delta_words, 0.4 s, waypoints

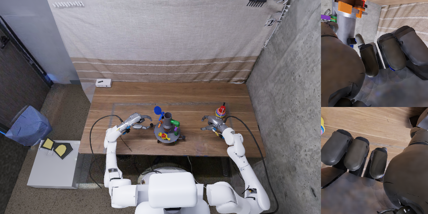R 289 1193 602, -45 89 8, -27 -5 -96, 57, tips -56 -131 234, -55 -198 235, -22 -142 136, 2 -144 130, 17 -149 127. L -94 1165 602, 85 53 -8, 29 -33 90, 35, tips -74 148 215, -73 192 216, -40 150 120, -16 154 117, 1 158 112. Camera 1402, -1 84 54, 100 2 0

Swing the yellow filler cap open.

R right 0 open 2i500500500r500500500 L left 3 down 4 near 18 tipaway 12 ccw 2 tipleft 12 close 1l500500500
